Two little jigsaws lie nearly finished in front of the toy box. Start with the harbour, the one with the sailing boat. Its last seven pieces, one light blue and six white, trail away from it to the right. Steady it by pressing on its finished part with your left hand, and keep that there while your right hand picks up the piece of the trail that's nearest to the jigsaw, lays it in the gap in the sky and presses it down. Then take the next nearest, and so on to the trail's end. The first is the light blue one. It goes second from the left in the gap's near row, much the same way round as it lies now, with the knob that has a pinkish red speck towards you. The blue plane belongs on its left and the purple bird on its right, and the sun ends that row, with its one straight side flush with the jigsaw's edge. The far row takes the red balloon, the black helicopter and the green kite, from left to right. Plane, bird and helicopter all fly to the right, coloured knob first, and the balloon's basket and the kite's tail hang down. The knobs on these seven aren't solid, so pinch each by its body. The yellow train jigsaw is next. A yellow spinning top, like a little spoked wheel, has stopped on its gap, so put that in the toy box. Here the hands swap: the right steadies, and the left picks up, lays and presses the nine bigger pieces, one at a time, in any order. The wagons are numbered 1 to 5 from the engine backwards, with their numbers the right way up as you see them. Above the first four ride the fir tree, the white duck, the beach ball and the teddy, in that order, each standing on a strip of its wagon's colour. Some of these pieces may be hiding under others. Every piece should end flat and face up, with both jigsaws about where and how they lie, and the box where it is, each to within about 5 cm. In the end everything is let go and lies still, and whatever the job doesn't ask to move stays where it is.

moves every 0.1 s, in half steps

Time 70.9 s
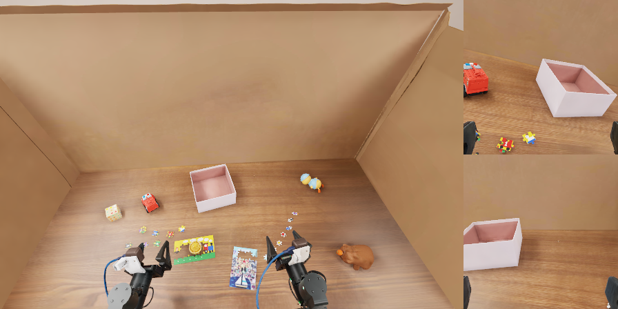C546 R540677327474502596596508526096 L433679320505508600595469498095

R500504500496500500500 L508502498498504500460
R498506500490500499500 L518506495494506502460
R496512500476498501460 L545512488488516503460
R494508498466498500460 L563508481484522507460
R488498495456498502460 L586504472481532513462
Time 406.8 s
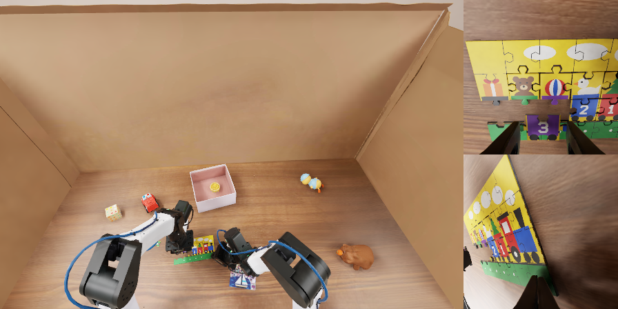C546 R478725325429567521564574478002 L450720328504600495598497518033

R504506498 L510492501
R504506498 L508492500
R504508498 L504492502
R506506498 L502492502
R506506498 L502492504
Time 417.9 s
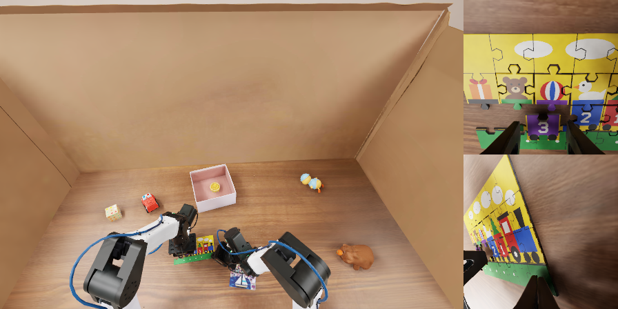C546 R478725325429567521564574478002 L451724327500600496598501518033

R506506498 L510502507504500498500
R504506498 L510502507
R504506498 L510502507
R506506498 L508502506
R504506498 L506502506504500500500
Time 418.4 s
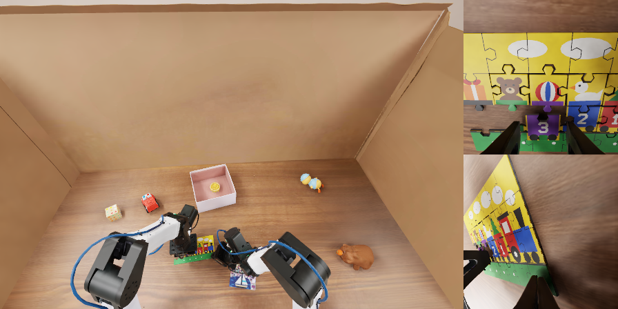C546 R478725325429567521564574478002 L452724327500600496598501518033

R504508498 L506502506
R504506498 L504502506
R506508498 L502500504
R504506498
R506506498
R506506498
R504506498
R504506498
R504506498
R504506498
R506508498
R506506498
R504506498
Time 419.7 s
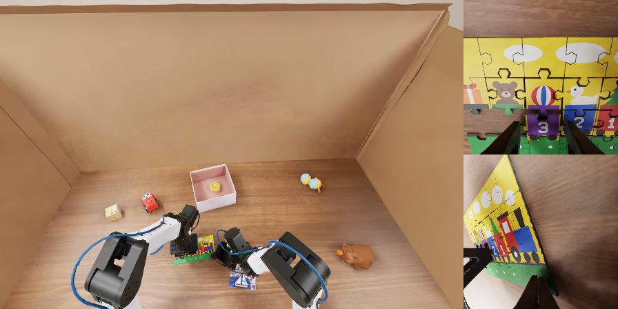C546 R478725325429567521564574478002 L453725327500600498598500518033

R504506498 L500500500500500500507
R504506498 L500500500500500500507
R506506498
R506508498
R504506498 L502494504502500500500
R504506498 L502488506504500498500
R504506498 L502488506
R504506498 L502488506
R504506498 L502488506
R506506498 L502488506
R506506498 L502488506
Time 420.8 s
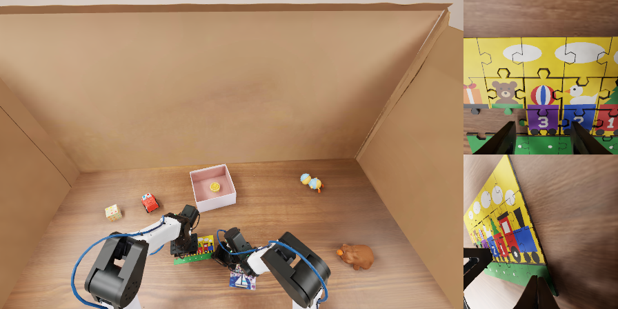C546 R478725325429567521564574478002 L453725328500600498598500518039

R504506498 L502488506
R504506498 L502492504
R506508498 L500494502
R506508498
R504506498
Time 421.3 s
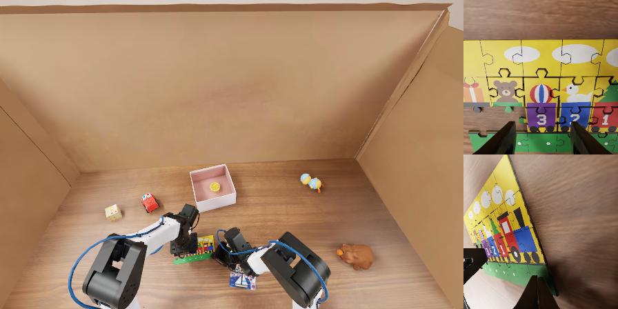C546 R478725325429567521564574478002 L453723328500600500598500518039

R504506498
R506506498
R504506498
R504506498 L502500500500500500466
R504506498 L502500502500500500466
R504506498 L500500502500500500487
R504506498
